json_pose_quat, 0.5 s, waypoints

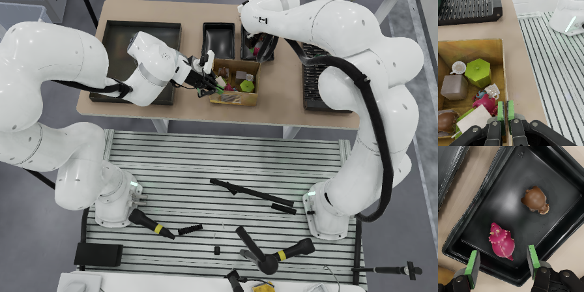R 587 -117 51, 0 0 -100, 63 -78 0, 60. L 343 30 95, -6 -76 -64, -100 7 0, 3. Camera -203 7 988, 34 1 -94, 5 -100 0
{"right": {"position": [0.587, -0.117, 0.051], "rotation": [0.001, 0.943, 0.334, 0.001], "gripper": 0.060}, "left": {"position": [0.343, 0.030, 0.095], "rotation": [0.310, 0.617, -0.664, 0.287], "gripper": 0.003}}

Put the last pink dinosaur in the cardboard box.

{"right": {"position": [0.584, -0.114, 0.026], "rotation": [-0.001, 0.943, 0.333, 0.000]}, "left": {"position": [0.342, 0.030, 0.095], "rotation": [0.309, 0.612, -0.669, 0.287], "gripper": 0.000}}
